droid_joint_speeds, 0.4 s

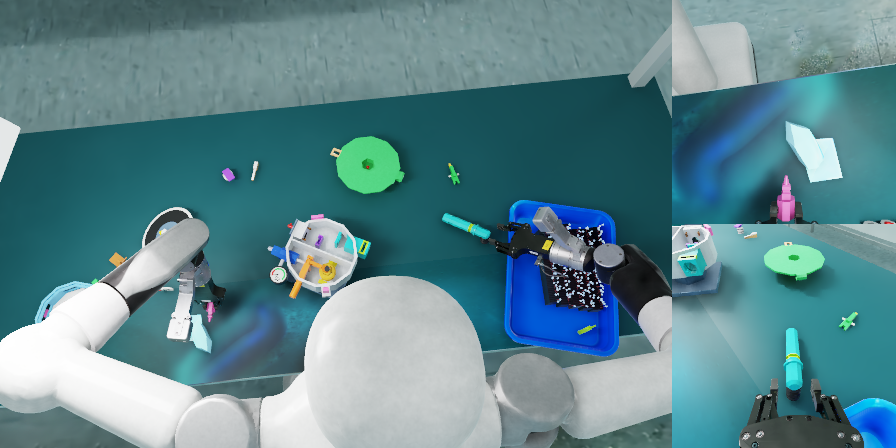R joints 68 83 -114 -78 69 -26 41, 396 -374 78, 52 68 -51, 79 -61 0, 39. L joints -101 64 129 -99 30 -60 -52, 290 342 67, -25 4 -97, 14 99 0, 19. Camera 8 51 1260, 36 -2 -93, -9 -100 -1

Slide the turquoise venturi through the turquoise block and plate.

[-0.05, -0.09, -0.02, 0.06, 0.02, -0.05, -0.05, 0.43, 0.00, 0.00, 0.00, 0.00, 0.00, 0.00, 0.00, 1.00]
